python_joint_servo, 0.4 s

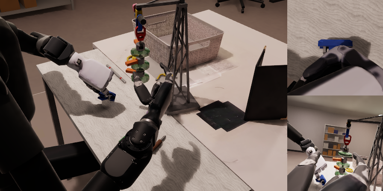R joints -14 -35 10 -15 48 5 9, 402 -143 252, 0 94 35, 99 -5 14, 70, tips 6 78 173, 7 165 178, -12 101 122, -23 102 121, -37 101 123. L joints -45 36 -61 -43 68 6 -65, 342 84 53, 12 16 -98, 49 -87 -8, 22, tips 29 110 162, 31 157 167, 30 111 106, 50 114 101, 65 118 97. Camera 47 -779 683, 39 72 -58, 88 -48 -1
right.servo_j([-0.244, -0.614, 0.168, -0.257, 0.842, 0.081, 0.152])
right.gripper.move(0.070)
right.move_thumb(0.006, 0.078, 0.173)
right.move_index(0.007, 0.165, 0.178)
right.move_middle(-0.012, 0.101, 0.122)
right.move_ring(-0.023, 0.102, 0.121)
right.move_little(-0.037, 0.101, 0.123)
left.servo_j([-0.785, 0.620, -1.058, -0.744, 1.182, 0.105, -1.131])
left.gripper.move(0.022)
left.move_thumb(0.029, 0.110, 0.162)
left.move_index(0.031, 0.157, 0.167)
left.move_middle(0.030, 0.111, 0.106)
left.move_ring(0.050, 0.114, 0.101)
left.move_little(0.065, 0.118, 0.097)

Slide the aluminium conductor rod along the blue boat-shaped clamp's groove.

right.gripper.move(0.078)
right.move_thumb(0.006, 0.079, 0.173)
right.move_index(0.007, 0.164, 0.178)
left.servo_j([-0.878, 0.610, -0.950, -0.769, 0.823, 0.237, -1.255])
left.gripper.move(0.010)
